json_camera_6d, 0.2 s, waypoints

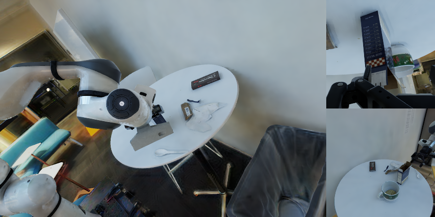R -65 44 742, 7 17 98, -91 42 0, 84. Camera 516, -49 -71 -50
{"arm": {"position": [-0.065, 0.044, 0.742], "rotation": [0.417, 0.890, -0.183, -0.906, 0.423, -0.003], "gripper": 0.084}}

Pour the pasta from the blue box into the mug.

{"arm": {"position": [-0.024, 0.045, 0.747], "rotation": [0.589, 0.788, -0.177, -0.808, 0.575, -0.128], "gripper": 0.084}}
